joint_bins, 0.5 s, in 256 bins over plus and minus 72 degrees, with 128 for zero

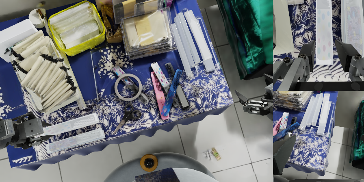R joints -121 70 71 135 26 -30 -33, 290 -333 190, 76 23 -61, 27 -96 -2, 98. L joints 18 -8 50 -102 -25 -1 48, 311 287 55, 2 -53 -85, -100 -6 1, 35. Camera 157 37 1153, 19 -5 -98, -24 -97 0

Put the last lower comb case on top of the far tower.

128 128 128 128 128 128 128 255 124 145 124 116 123 127 137 130
